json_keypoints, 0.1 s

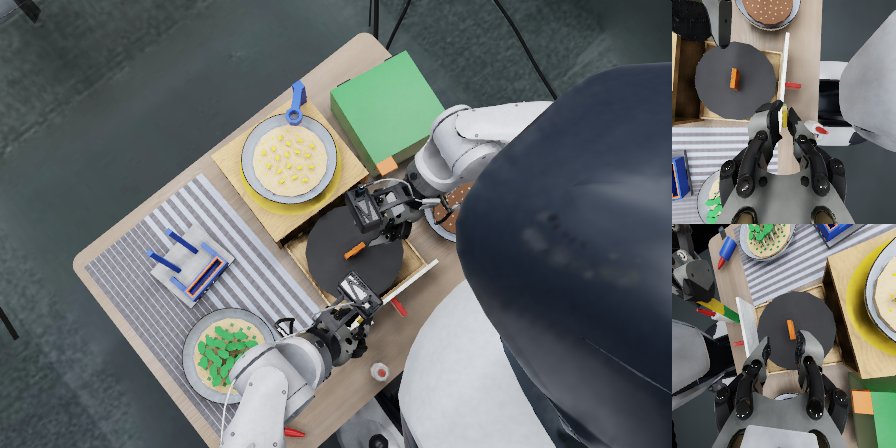R 278 -28 154, 3 72 -70, 93 -27 -24, 35. L 174 77 169, -5 -67 -74, -99 -5 11, 6. Camera 176 135 1134, 15 -13 -98, -65 -76 0
{"right": {"points": [274.2, -113.9, 237.2, 252.1, -20.6, 160.1, 303.2, -35.1, 147.2]}, "left": {"points": [179.5, 157.2, 257.6, 160.9, 76.3, 170.0, 187.2, 77.6, 167.2]}}

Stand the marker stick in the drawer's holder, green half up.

{"right": {"points": [271.2, -128.3, 231.8, 252.4, -25.9, 166.2, 300.3, -44.1, 146.9]}, "left": {"points": [193.3, 165.7, 252.3, 178.4, 74.8, 174.8, 197.7, 77.5, 170.5]}}
